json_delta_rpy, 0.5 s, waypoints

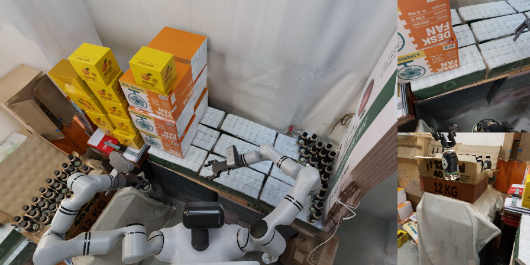R 337 -41 194, 0 83 -56, 100 0 0, 60. L 256 254 311, 37 -35 -86, -70 -72 -1, 25. Camera -141 -12 1303, 54 1 -84, -3 -100 -2

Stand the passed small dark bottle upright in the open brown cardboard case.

{"right": {"position": {"x": 0.0, "y": 0.0, "z": 0.1}, "grip": 0.94}, "left": {"position": {"x": -61.9, "y": 151.5, "z": 20.0}, "rotation": {"roll": 0.0, "pitch": 0.1, "yaw": 35.5}, "grip": 0.00}}
